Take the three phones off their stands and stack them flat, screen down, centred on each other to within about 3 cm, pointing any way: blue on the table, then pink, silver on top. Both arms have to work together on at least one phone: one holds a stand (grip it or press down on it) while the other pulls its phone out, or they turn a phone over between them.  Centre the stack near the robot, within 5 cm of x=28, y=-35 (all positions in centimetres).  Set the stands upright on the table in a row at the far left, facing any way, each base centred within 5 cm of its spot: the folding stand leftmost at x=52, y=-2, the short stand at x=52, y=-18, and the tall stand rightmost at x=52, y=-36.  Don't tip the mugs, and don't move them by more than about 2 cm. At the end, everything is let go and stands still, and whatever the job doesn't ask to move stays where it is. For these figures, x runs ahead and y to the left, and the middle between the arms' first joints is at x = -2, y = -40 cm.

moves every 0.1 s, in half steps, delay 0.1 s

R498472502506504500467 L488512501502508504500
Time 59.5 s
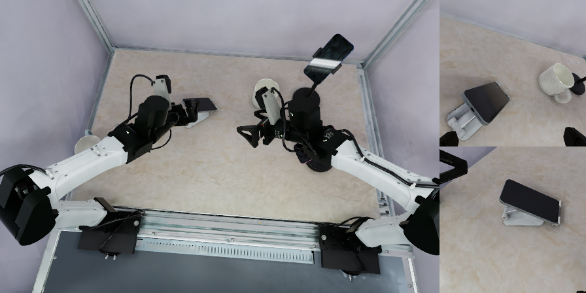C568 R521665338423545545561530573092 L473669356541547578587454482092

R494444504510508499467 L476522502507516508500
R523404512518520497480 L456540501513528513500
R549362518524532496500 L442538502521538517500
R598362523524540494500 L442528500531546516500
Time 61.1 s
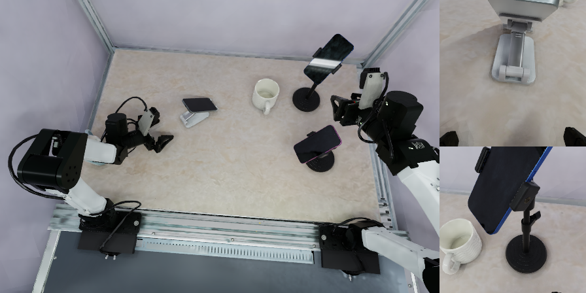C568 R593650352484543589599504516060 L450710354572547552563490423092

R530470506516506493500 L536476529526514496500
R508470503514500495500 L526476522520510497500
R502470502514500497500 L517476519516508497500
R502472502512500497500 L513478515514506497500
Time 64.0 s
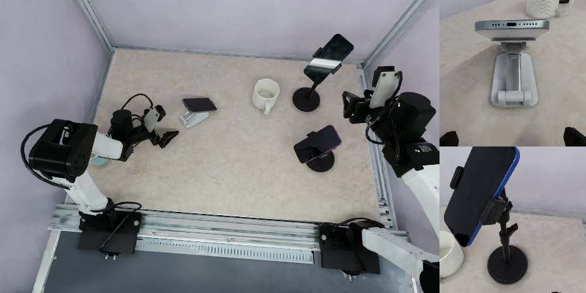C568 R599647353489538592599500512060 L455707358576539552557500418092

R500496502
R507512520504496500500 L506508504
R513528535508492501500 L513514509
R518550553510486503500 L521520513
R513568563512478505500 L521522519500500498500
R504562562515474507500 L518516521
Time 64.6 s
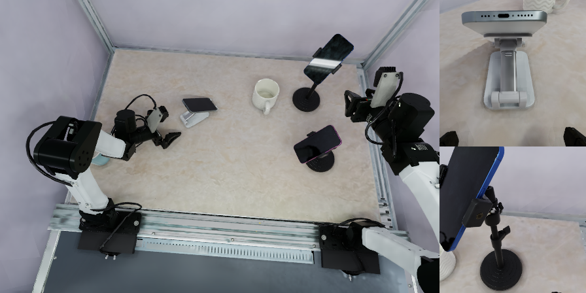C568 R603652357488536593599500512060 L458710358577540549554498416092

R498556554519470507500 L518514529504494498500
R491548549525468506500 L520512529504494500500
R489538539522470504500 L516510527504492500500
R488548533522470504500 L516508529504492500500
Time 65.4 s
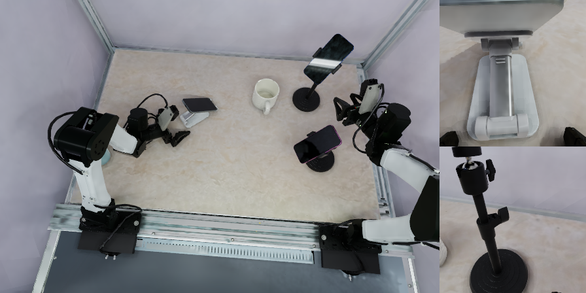C568 R607676368469526592595505531060 L466715363579540547552499414092

R493534513522474504500 L506506526502490500500
R493548511523472506500 L508508524500490500500
R491544511527468506500 L505510520500490500500
R491534511525472506500 L503510518498490500500
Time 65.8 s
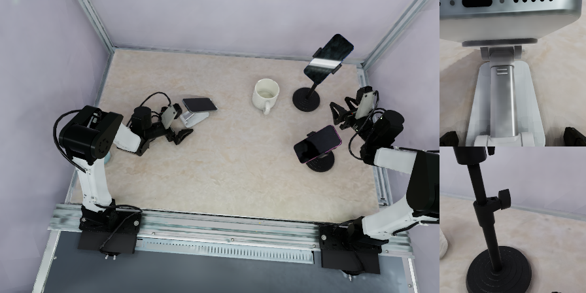C568 R608685370460518590592504540060 L468715365579539548552500414092

R485534515523470506500 L497510512498490500500
R478508524527466506500 L493510511496490500500
R474502532529464506500 L491510509496490500500
R484498525521474507500 L491510509496490502500
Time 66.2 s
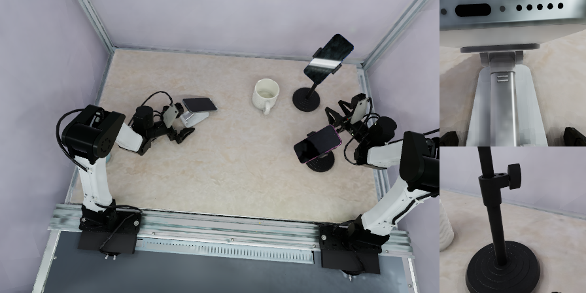C568 R606694372449510585586503551060 L470715366579538548552500414092

R481496517514480505500 L490510507496490502500
R481494517510486503500 L490510507496490502500
R482500523508488503500 L490510507496490502500
R483510521504490504500 L490510507496490502500
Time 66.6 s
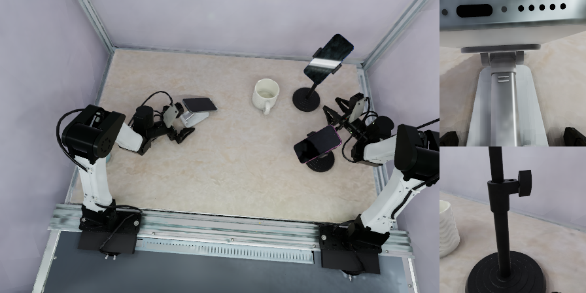C568 R605695374443503582582500557060 L470715366579538548552500415092

R483514519500490504500 L490510507496490502500
R483510515500492504500 L490510507496492500500
R479508518500492504500 L490510507496492500500
R477510518498492504500 L490510507496492500500
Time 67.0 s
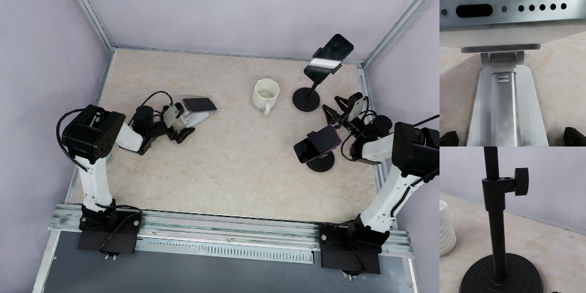C568 R605696376442501582582499558060 L470715366579538548552500415092

R477512518498492504500 L490510507496492500500
R481512515496494504500 L490510507496492500500
R485510511496494504500 L490510507496492502500
R489508511496496504500 L490510505496492502500
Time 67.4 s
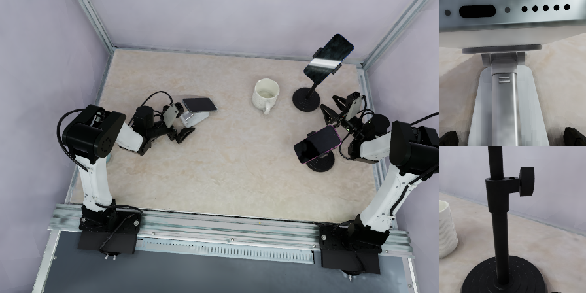C568 R604696377441501581581498559060 L470715366579538549552500415092

R489508511496496504500 L492510503496494502500
R489508511496496504500 L492510501496494502500
R489508511496496504500 L492510501496496502500
R489508511496496504500 L492510501496496502500
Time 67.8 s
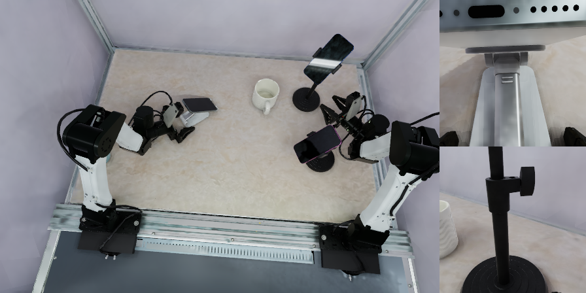C568 R603696377441501581581499559060 L469715367578538550553500415092

R491508509 L494510498
R492506505 L494510498
R496504500 L494510498
L492510501
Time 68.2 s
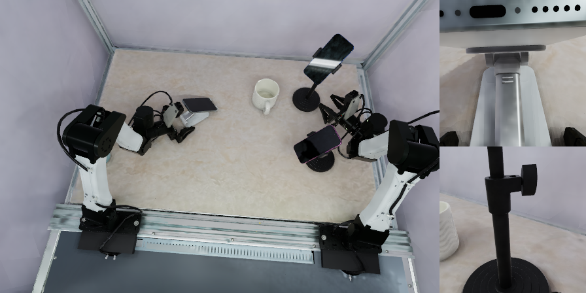C568 R602697378440500580580500560060 L469715367578538550553500416092

L494510498
L494510498
L494510498
L492510501
L492510501
L494510498
L494510498
L494510498
L494510500
L494510498
L494510498
L494510498
L494510498
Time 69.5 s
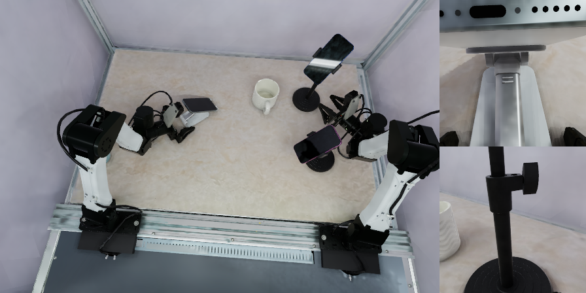C568 R602697378440501580580501560060 L469715367578538550553500416092

L492510499
L494510498
L494510498496496502460
L496508498496498502460
L496510496496498502460
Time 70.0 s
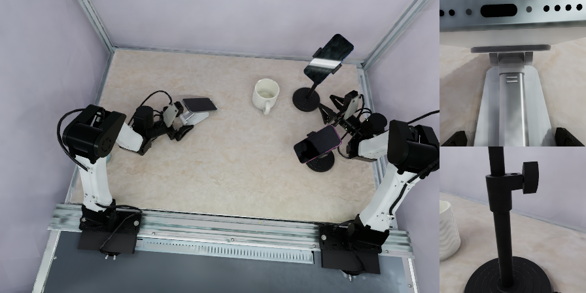C568 R602697378440501580580501560060 L469715368577538551555501416072

L496510494496500502460
L498510494496500502460
L496510494496500502460
R493498509 L498504496498500500490
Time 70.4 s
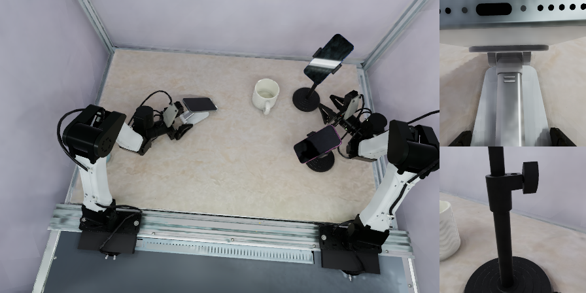C568 R602697378440501580580501560060 L469715368577538551555501416067

R485496517 L498500498
R476494528 L500490500502500500490
R470496534500502498500 L502478502
R471498538 L500452504504500498490
R475500542498506498500 L500426504
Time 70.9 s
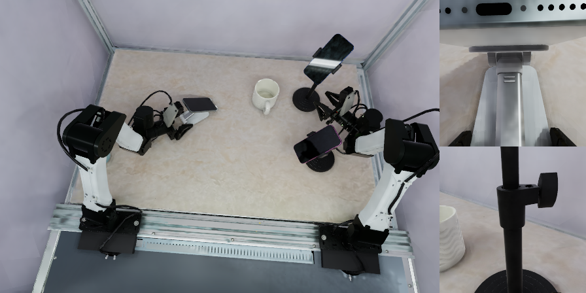C568 R597696382436500577577500564060 L469715368577538551555501416067

R481504543498508498500 L487394513506486498490
R485506543498510500500 L476364522512474495490
R489508541498510500500 L449362544520460493490
R491508537498510500500 L428368563525450492490
